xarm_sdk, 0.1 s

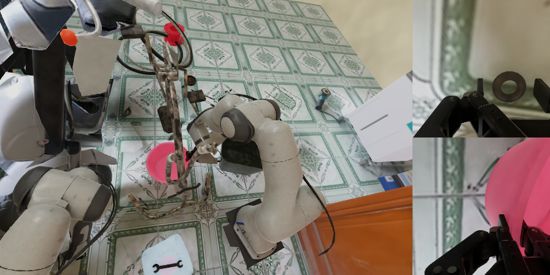R 459 -260 105, 4 46 -89, 15 88 46, 15. L 230 443 14, 0 0 -100, 10 99 0, 62. Camera 65 -4 1218, 40 -33 -86, -36 -91 19
right.set_servo_cartesian([458.9, -260.1, 105.1, 152.5, -1.6, 171.3])
right.set_gripper_position(147)
left.set_servo_cartesian([229.6, 442.9, 14.5, 179.9, -0.1, 174.2])
left.set_gripper_position(598)

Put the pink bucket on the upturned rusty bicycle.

right.set_servo_cartesian([471.8, -258.2, 99.1, 151.8, -0.5, 170.9])
right.set_gripper_position(0)
left.set_servo_cartesian([229.6, 442.9, 14.5, 180.0, -0.1, 174.2])
